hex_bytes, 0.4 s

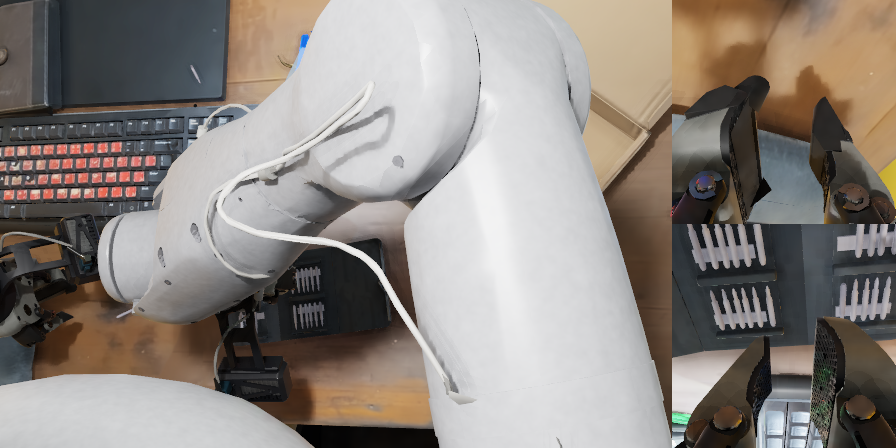R -263 799 85, 0 100 0, -100 0 -3, 18. L -515 787 65, 1 100 0, 39 0 -92, 18. Camera 854, -22 96 18, 97 23 0

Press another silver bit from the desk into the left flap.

8DB5D77837F680A8FFDAA87A8388308017F7808DA1
